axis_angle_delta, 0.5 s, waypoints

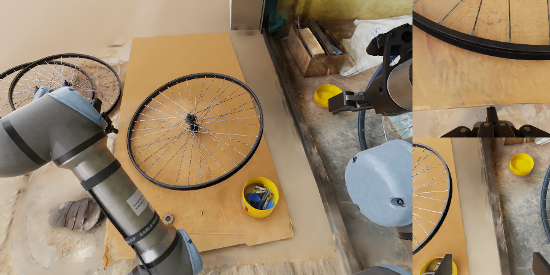R 379 -291 446, 48 -2 -88, -1 -100 2, 88. L 645 470 10, 8 -56 -82, -99 -14 0, 1. Camera 13 3 871, 57 6 -82, 3 -100 -5

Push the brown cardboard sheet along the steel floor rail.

left position: 0.3 -2.2 0.1; rotation: -0.03 0.68 0.73 0.3; gripper: 0.0
